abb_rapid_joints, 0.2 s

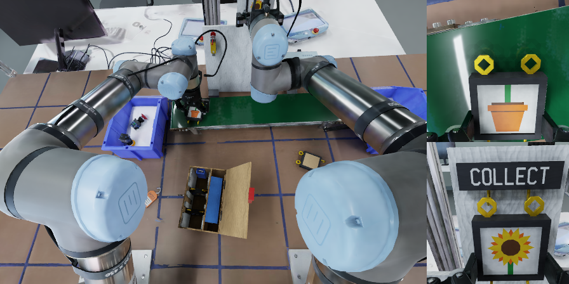R joints 100 -57 81 -185 -101 3, 846 -150 387, 94 -3 -35, -3 -100 0, 72. L joints -102 -130 -72 -77 90 -1, 645 95 87, -17 3 -98, -18 -98 0, 72. Camera 183 -26 814, 41 5 -91, -1 -100 -6
T_ROB_R: MoveAbsJ [99.8,-57.4,81.4,-184.5,-101.2,3.5], vmax, fine, tool0;
T_ROB_R: g_MoveTo 71.9;
T_ROB_L: MoveAbsJ [-102.4,-130.2,-72.1,-77.2,89.8,-0.8], vmax, fine, tool0;
T_ROB_L: g_MoveTo 72.2;

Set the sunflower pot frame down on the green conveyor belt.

T_ROB_R: MoveAbsJ [99.8,-57.4,81.3,-184.5,-101.2,3.5], vmax, fine, tool0;
T_ROB_R: g_MoveTo 59.5;
T_ROB_L: MoveAbsJ [-102.3,-130.5,-72.5,-76.7,89.8,-0.8], vmax, fine, tool0;
T_ROB_L: g_MoveTo 59.5;
